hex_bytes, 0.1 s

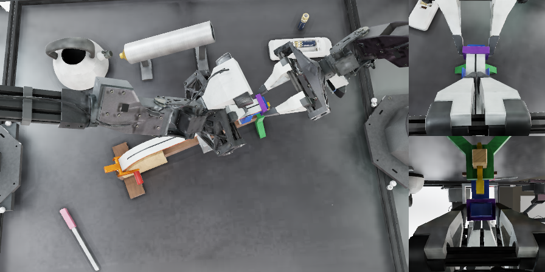R 120 682 252, -80 49 -35, 40 1 -92, 37. L 73 663 231, 66 70 29, 41 -1 -91, 0. Camera 782, 0 97 26, 100 0 0

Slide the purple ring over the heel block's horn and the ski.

7F480381B800800800FFF800800800800800800FFF
